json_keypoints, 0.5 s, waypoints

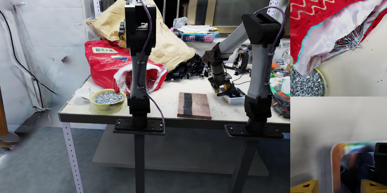R 327 -182 43, 28 -36 -89, 16 -89 42, 32. L 275 273 313, 46 1 -89, 0 -100 -1, 93. Camera -678 155 521, 88 7 -47, 8 -100 0
{"right": {"points": [293.2, -138.7, 149.5, 322.9, -158.9, 32.1, 331.5, -205.4, 53.8]}, "left": {"points": [219.7, 271.6, 419.2, 274.8, 216.1, 312.1, 275.2, 329.1, 313.3]}}

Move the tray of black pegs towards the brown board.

{"right": {"points": [290.1, -140.6, 147.2, 321.0, -167.9, 33.2, 326.8, -197.8, 46.9]}, "left": {"points": [219.6, 271.6, 419.2, 274.7, 216.0, 312.1, 275.2, 329.0, 313.4]}}
